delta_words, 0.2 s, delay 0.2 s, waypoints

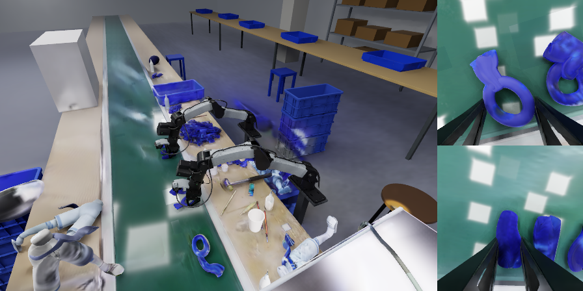R -307 865 1136, -29 95 -12, -46 -3 89, 35. L -147 858 772, -32 95 -6, -14 1 99, 72. Camera 878, 0 57 82, 100 1 0

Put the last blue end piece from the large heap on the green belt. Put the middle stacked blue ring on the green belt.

R right 7 near 13 tipnear 1 ccw 3 close 35 L right 1 down 5 near 3 tipaway 1 close 40
